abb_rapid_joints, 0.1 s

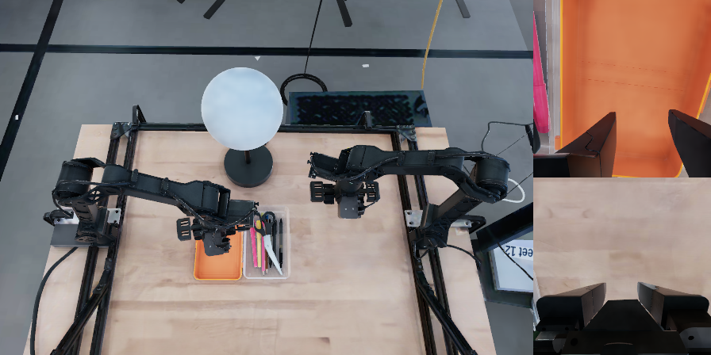R joints -19 91 57 -56 0 -109, 89 -208 81, 0 0 -100, 1 -100 0, 35. L joints -1 106 73 -58 -1 80, -5 129 81, 1 0 -100, -17 99 0, 34. Camera -295 6 1051, 42 -1 -91, 1 -100 1
T_ROB_R: MoveAbsJ [-19.5,90.7,56.7,-55.9,0.0,-109.3], vmax, fine, tool0;
T_ROB_R: g_MoveTo 35.4;
T_ROB_L: MoveAbsJ [-1.2,105.8,73.1,-57.5,-0.7,80.3], vmax, fine, tool0;
T_ROB_L: g_MoveTo 34.3;

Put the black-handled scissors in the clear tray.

T_ROB_R: g_MoveTo 36.4;
T_ROB_L: MoveAbsJ [-1.3,102.5,68.9,-56.7,-0.6,80.0], vmax, fine, tool0;
T_ROB_L: g_MoveTo 34.8;
